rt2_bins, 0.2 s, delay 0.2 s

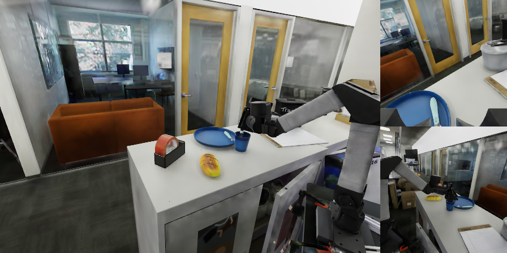R 417 -234 113, 50 -86 -13, -86 -46 -24, 38. Camera 197 624 434, 49 -79 -37, -85 -53 2

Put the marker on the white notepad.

0 128 128 128 129 127 127 245
